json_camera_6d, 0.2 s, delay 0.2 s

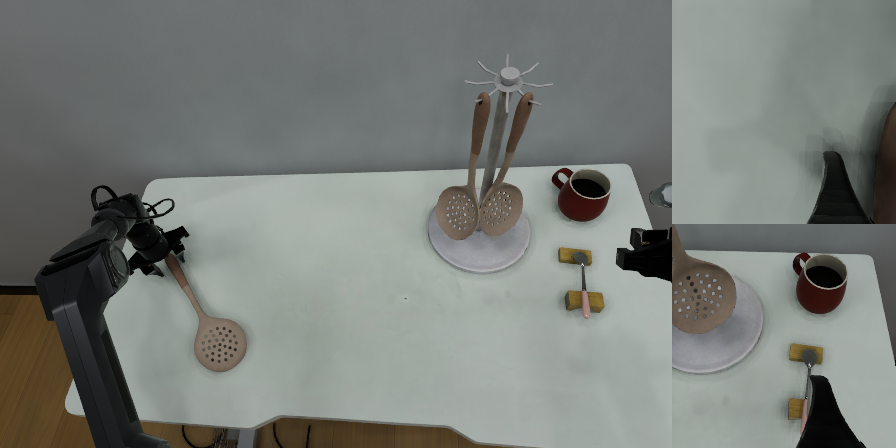R 393 16 567, 13 -27 95, 99 -3 -14, 37. L -373 89 1040, 8 50 86, 78 -57 25, 47. Camera 877, -14 -54 -83
{"right": {"position": [0.393, 0.016, 0.567], "rotation": [-0.066, -0.962, -0.264, 0.990, -0.030, -0.138], "gripper": 0.037}, "left": {"position": [-0.373, 0.089, 1.040], "rotation": [-0.622, -0.652, 0.433, 0.779, -0.573, 0.255], "gripper": 0.047}}

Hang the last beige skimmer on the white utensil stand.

{"right": {"position": [0.393, 0.016, 0.567], "rotation": [-0.067, -0.962, -0.264, 0.990, -0.031, -0.138], "gripper": 0.038}, "left": {"position": [-0.367, 0.089, 1.041], "rotation": [-0.617, -0.652, 0.441, 0.781, -0.574, 0.244], "gripper": 0.046}}
